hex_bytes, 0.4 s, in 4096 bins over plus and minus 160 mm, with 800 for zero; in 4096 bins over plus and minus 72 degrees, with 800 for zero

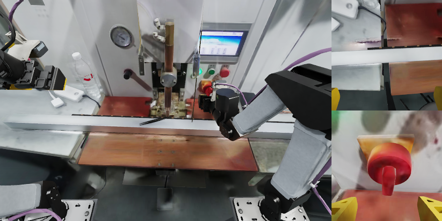R 198 479 509, -2 29 96, 100 0 2, 59. L -341 289 349, 9 88 46, 99 -6 -8, 93. Camera 561, 0 75 67, 100 0 0

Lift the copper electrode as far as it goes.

81078B6519A58127B259B7D59E5A246A88D88D6000
